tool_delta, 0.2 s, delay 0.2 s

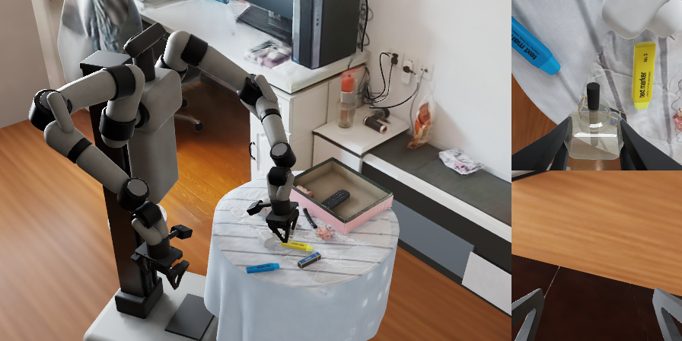R -238 1070 1084, -1 100 0, 84 1 -54, 89. L 94 1156 1347, 19 98 -11, 44 1 90, 38. Camera 1249, 0 56 83, 100 0 0

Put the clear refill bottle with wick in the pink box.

R500500500500500500500 L498501499500500500493
